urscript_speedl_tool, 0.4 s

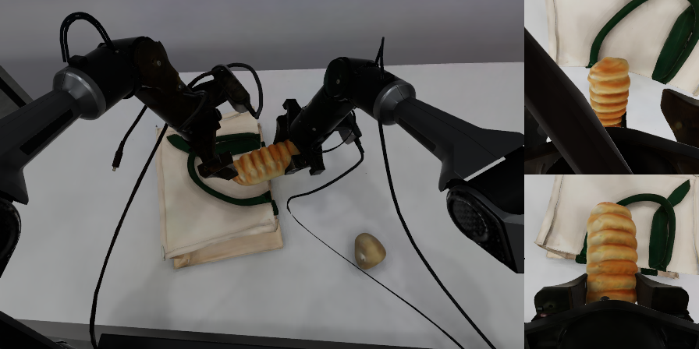R -29 589 399, -49 87 3, -29 -20 93, 53. L -135 510 370, 25 96 9, -33 -1 94, 99. Camera 733, -11 85 52, 99 13 0

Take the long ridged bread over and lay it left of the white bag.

speedl(in_tool([0.004, -0.003, 0.001, 0.01, 0.00, 0.00]), a=5) # right
rq_move(137) # right
speedl(in_tool([-0.006, 0.006, 0.004, 0.00, 0.00, 0.02]), a=5) # left
rq_move(0) # left
